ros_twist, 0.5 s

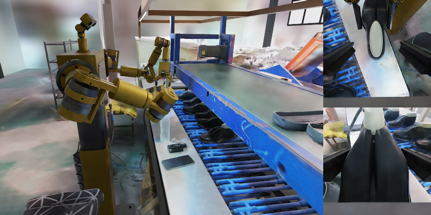R 395 260 141, 30 82 -49, 94 -34 0, 91. L 412 327 229, -15 -40 -90, -94 34 1, 90. Camera 204 -1148 644, 13 93 -34, 99 -14 0

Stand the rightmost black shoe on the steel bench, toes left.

right_twist: {linear: {x: 0.000, y: 0.000, z: 0.000}, angular: {x: 0.00, y: 0.00, z: 0.00}}
right_gripper: {position: 0.050}
left_twist: {linear: {x: -0.005, y: -0.042, z: -0.068}, angular: {x: 0.00, y: 0.00, z: 0.00}}
left_gripper: {position: 0.090}
